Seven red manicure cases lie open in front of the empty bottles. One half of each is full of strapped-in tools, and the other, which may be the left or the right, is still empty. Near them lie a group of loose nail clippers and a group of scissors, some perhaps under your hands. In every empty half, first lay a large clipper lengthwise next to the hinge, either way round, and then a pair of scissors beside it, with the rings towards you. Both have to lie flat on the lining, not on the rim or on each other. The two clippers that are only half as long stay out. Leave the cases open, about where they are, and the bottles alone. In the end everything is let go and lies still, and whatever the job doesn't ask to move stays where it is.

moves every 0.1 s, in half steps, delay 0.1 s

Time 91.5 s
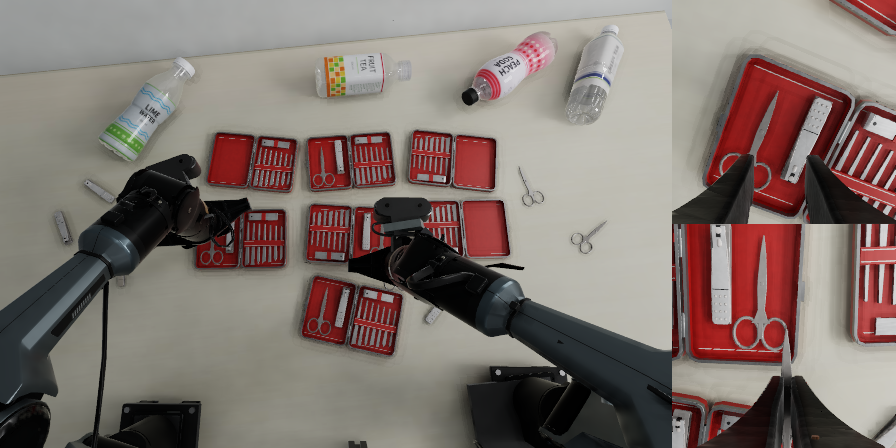C576 R517660269498598518600501502005 L438659286492599508591503542028

R436492475502490500495 L442496528504486500500
R428492473502488500495 L438498530502484500500
R418494468502486500495 L429498533504482500500
R434492475502488500495 L442498528502486500500
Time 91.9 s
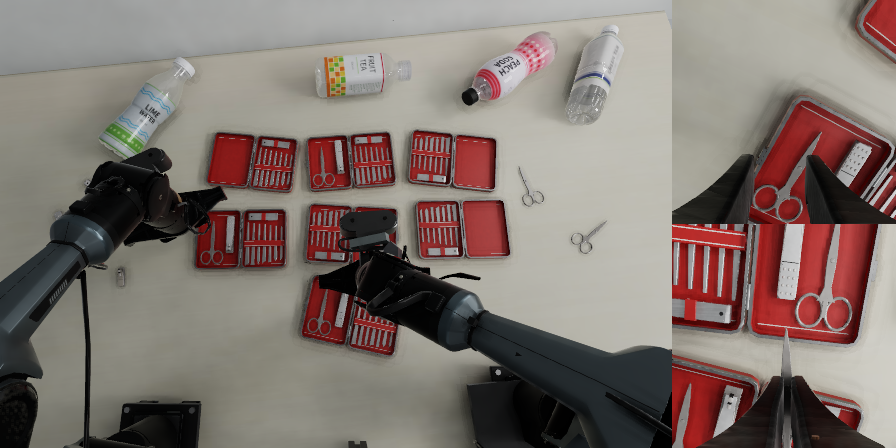C576 R506661265497598518600502509005 L429660289491599508586503551028

R436494473502488500495 L442498528502486502500
R430494471502488500495 L436498529504484502500
R418496466502486500495 L428500531504480502500
R436494473502490500495 L440498524502484502500
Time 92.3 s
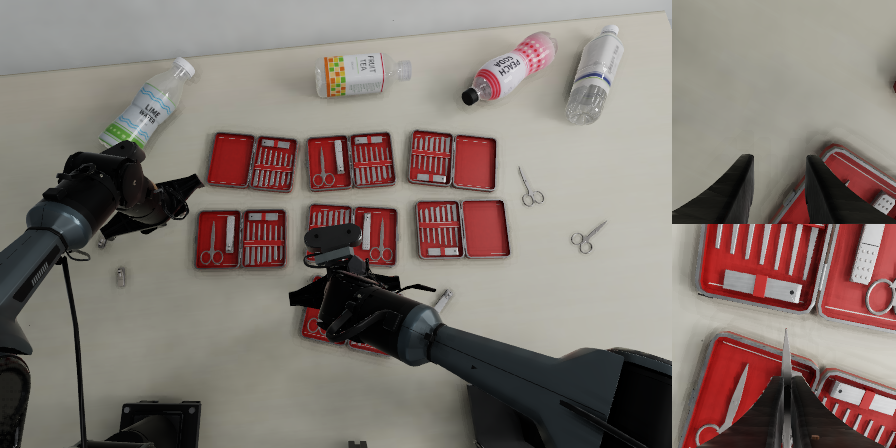C576 R495662261495598518599501517005 L419660293490599508581503558028

R436494473502488500495 L440498524502484502500
R432496471502488500495 L434500525502482500500
R420496466502486500495 L426502527502478500500
R436494471502488500495 L438500520502482500500
